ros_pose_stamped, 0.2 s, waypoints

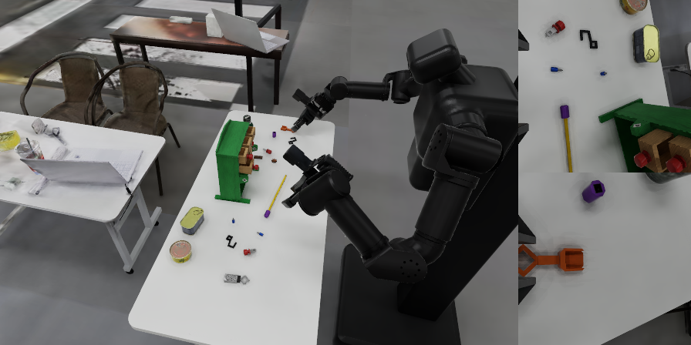R 489 -452 33, 57 -9 -82, -15 -99 1, 31. L 412 196 218, 56 -14 -82, -23 -97 0, 65. Camera 330 950 1042, 17 -70 -69, -97 -24 0
right_pose: {position: {x: 0.4893, y: -0.4523, z: 0.0330}, orientation: {x: 0.951, y: -0.070, z: 0.302, w: 0.026}}
right_gripper: {position: 0.0307}
left_pose: {position: {x: 0.4116, y: 0.1958, z: 0.2181}, orientation: {x: 0.947, y: -0.112, z: 0.299, w: 0.036}}
left_gripper: {position: 0.0646}

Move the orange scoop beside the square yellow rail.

right_pose: {position: {x: 0.5036, y: -0.4544, z: 0.0278}, orientation: {x: 0.951, y: -0.062, z: 0.302, w: 0.023}}
right_gripper: {position: 0.0298}
left_pose: {position: {x: 0.4117, y: 0.1957, z: 0.2181}, orientation: {x: 0.947, y: -0.112, z: 0.298, w: 0.037}}
left_gripper: {position: 0.0643}
